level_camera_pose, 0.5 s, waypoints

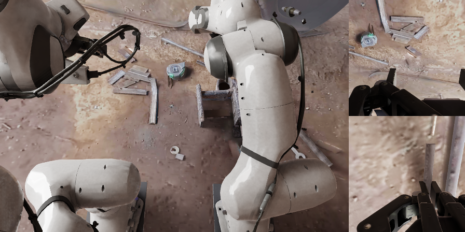R 179 932 837, 1 100 0, -48 1 -88, 12. L -256 526 465, 3 88 47, -100 0 6, 89. Camera 969, -2 89 46, 100 2 0
R545733459501600500452501412012 L436631366503588547400500506089

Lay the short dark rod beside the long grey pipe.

R543735460500600500451500413003
